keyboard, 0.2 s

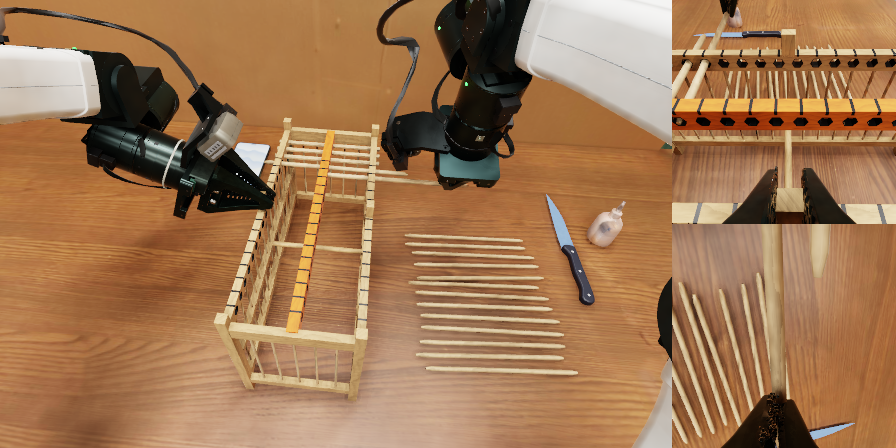R 162 347 383, 6 96 28, 10 -28 95, 5. L -86 336 335, 91 41 -10, -11 0 -99, 12. Camera 523, 1 75 66, 100 -2 0

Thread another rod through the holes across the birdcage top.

R> a8 w1 x5 L> x12
